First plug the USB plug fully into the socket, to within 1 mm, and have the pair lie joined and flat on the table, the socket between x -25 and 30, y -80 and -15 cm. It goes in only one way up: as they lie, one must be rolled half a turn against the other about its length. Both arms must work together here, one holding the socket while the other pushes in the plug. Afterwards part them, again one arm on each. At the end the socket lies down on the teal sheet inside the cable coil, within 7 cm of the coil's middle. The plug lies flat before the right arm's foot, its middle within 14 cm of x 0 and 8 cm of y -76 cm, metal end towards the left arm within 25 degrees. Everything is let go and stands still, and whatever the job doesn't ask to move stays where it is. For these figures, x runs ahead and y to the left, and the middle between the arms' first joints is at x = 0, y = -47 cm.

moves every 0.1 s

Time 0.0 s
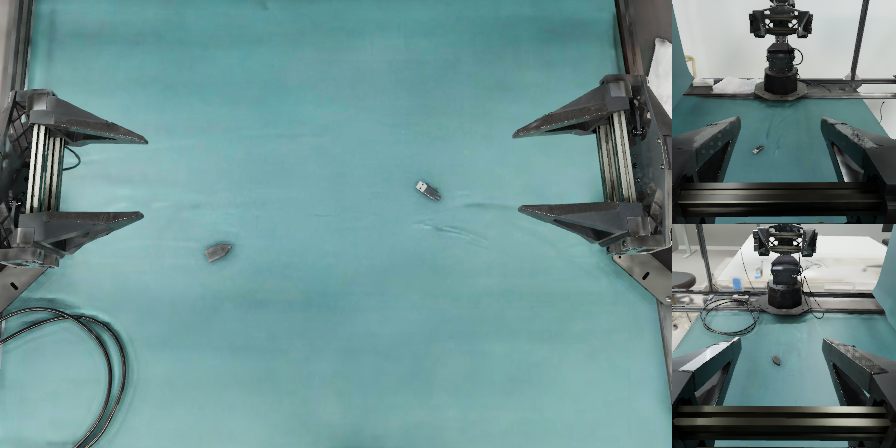C578 R544622290400502497497499600062 L460624289600499501501499400063

R500502500 L500501500500501500500
R500503500500501499500 L500503500501502501500
R500504501499501499500 L501505500503504501500
R499506501499502498500 L501506503505505500500
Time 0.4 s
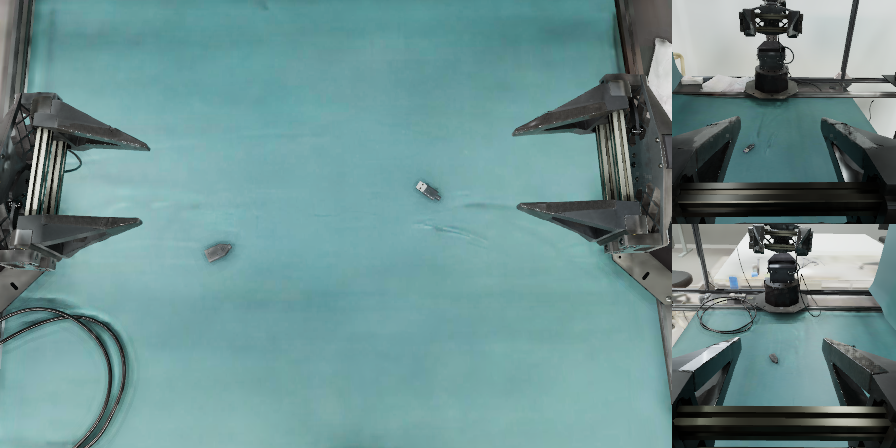C578 R544623291400503499499499600062 L461625288600499497497497400063

R499508500499502498500 L502510502508509501500
R499510499498501497500 L503514501510512502500
R499510499497502497500 L503519500512516503500
R499512501498502496500 L503521499511519503500
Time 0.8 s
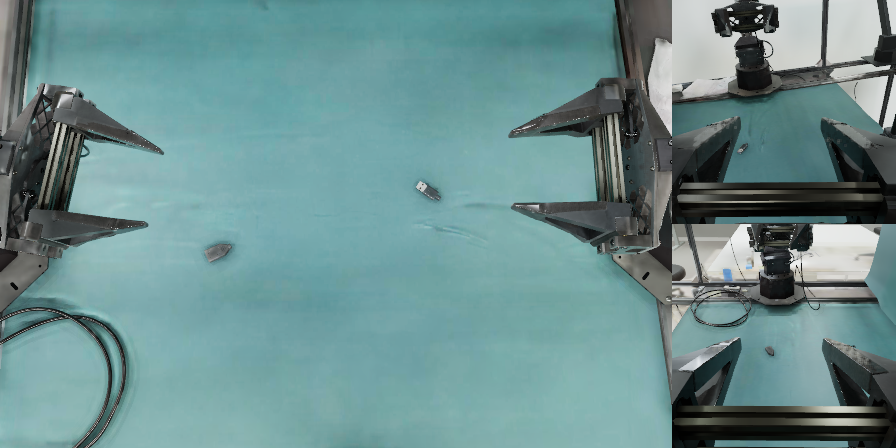C578 R544626292400506501501500600062 L462630288598502481481508402063

R499512500498502497500 L503521499509520502500
R499514501498503496500 L504518499508521502500
R499516501498504496500 L505515500509521501500
R499519502497504495500 L505515501509520500500
